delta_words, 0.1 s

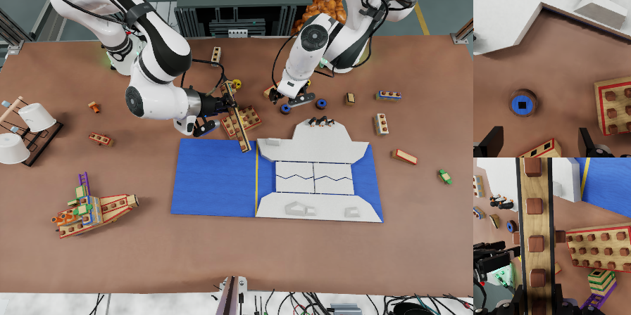R -33 700 436, 62 69 38, -72 69 -9, 32. L 177 798 528, -4 99 11, -96 -1 -28, 77. Camera 936, -2 94 33, 100 2 0

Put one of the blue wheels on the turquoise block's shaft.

R left 4 up 15 away 12 tipright 2 close 32 L right 39 down 35 away 10 tipaway 7 ccw 1 tipleft 2 open 1
